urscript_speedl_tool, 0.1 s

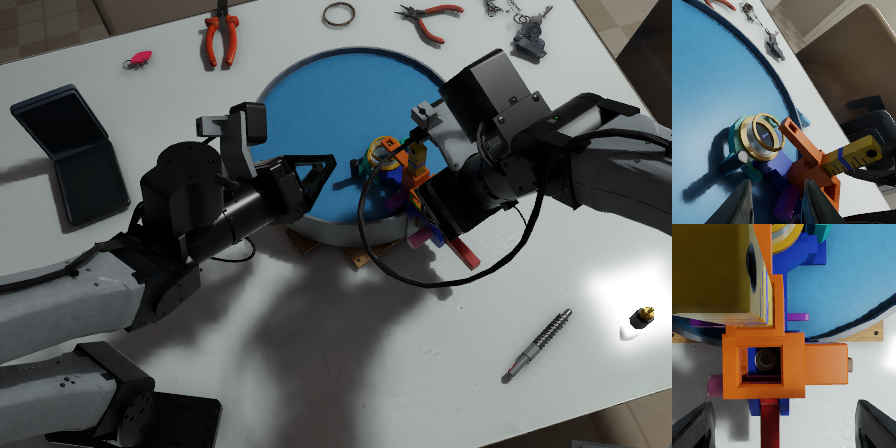R 93 621 361, -26 90 34, 81 1 59, 68. L -62 583 388, 70 29 66, 63 -69 -36, 25. Camera 737, -6 88 47, 100 7 0

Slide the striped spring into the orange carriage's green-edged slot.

speedl(in_tool([0.034, 0.035, -0.128, 0.00, 0.00, 0.00]), a=5) # right
rq_move(78) # right
speedl(in_tool([0.068, -0.111, -0.018, 0.32, 0.21, 0.06]), a=5) # left
rq_move(188) # left
